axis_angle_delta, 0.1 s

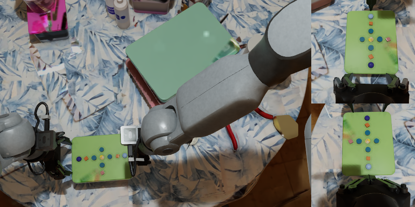R 349 23 61, 7 26 -96, 96 -26 0, 0. L 397 191 62, -7 -26 -96, -97 25 0, 80. Camera 153 25 1123, 29 -10 -95, -33 -94 0

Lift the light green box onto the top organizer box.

right position: 0.6 -0.1 4.5; rotation: 0.90 -0.44 -0.03 0.7
left position: 0.1 -0.8 4.3; rotation: -0.92 0.08 -0.37 0.5; gripper: 8.0
